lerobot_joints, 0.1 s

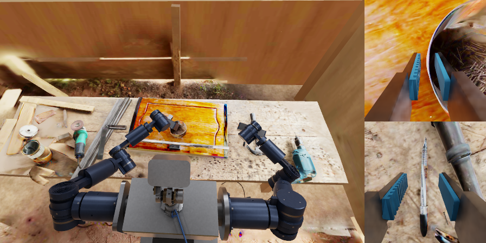R joints 146 -67 33 76 33 -86 -117, 562 -443 57, 39 -15 -91, -36 -93 0, 36. L joints -136 -112 136 -49 -11 72 -21, 604 77 62, 36 -21 -91, -49 -87 0, 16. Camera -130 -48 1226, 55 4 -83, 5 -100 -1
{"right_j1.pos": 145.6, "right_j2.pos": -67.3, "right_j3.pos": 32.6, "right_j4.pos": 76.3, "right_j5.pos": 32.9, "right_j6.pos": -85.9, "right_j7.pos": -117.3, "right_grip.pos": 39, "left_j1.pos": -135.6, "left_j2.pos": -112.4, "left_j3.pos": 135.6, "left_j4.pos": -49.0, "left_j5.pos": -10.8, "left_j6.pos": 72.2, "left_j7.pos": -20.7, "left_grip.pos": 18}

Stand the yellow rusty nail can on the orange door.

{"right_j1.pos": 143.9, "right_j2.pos": -67.7, "right_j3.pos": 31.9, "right_j4.pos": 74.9, "right_j5.pos": 31.8, "right_j6.pos": -83.6, "right_j7.pos": -116.7, "right_grip.pos": 39, "left_j1.pos": -136.0, "left_j2.pos": -112.4, "left_j3.pos": 135.5, "left_j4.pos": -49.7, "left_j5.pos": -11.0, "left_j6.pos": 73.1, "left_j7.pos": -20.8, "left_grip.pos": 43}
